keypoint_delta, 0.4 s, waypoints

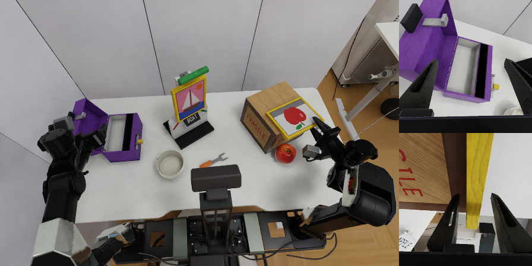R 408 653 430, -35 5 93, -3 -100 4, 42. L -367 587 366, -14 43 89, 94 -21 25, 88. Camera 829, -2 86 52, 100 2 0

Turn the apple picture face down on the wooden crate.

R501501501498458502501542499 L631534509487493508477476498
